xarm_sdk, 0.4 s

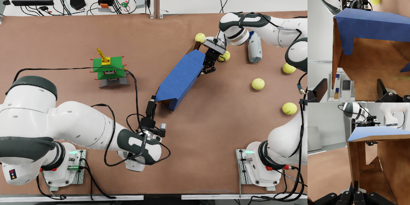R 428 -221 118, -78 58 -25, 60 80 -2, 4. L 259 27 173, 96 -26 -8, -9 -1 -100, 89. Camera -81 21 1039, 35 1 -94, 0 -100 -1
right.set_servo_cartesian([427.5, -220.6, 118.2, -175.8, -75.2, 138.9])
right.set_gripper_position(38)
left.set_servo_cartesian([259.4, 27.3, 173.0, -94.7, -2.0, -105.2])
left.set_gripper_position(849)

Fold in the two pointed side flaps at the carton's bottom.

right.set_servo_cartesian([427.4, -220.8, 118.3, -175.6, -75.3, 138.7])
right.set_gripper_position(0)
left.set_servo_cartesian([271.8, 15.9, 126.9, -95.1, -0.5, -105.7])
left.set_gripper_position(850)
